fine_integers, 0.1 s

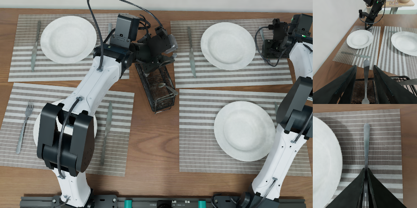R 570 -391 31, 49 6 -87, 4 -100 -4, 5. L 451 -3 182, 29 -78 -55, -95 -29 -10, 37. Camera 28 50 907, 34 -2 -94, 1 -100 2
56954,-39067,3057,-29932,-510,-7776,495,45099,-298,18154,18844,-14797,11044,3710

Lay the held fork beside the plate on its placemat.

56281,-38545,1854,-29735,-505,-7376,0,45465,-841,17194,18964,-14704,10847,3818
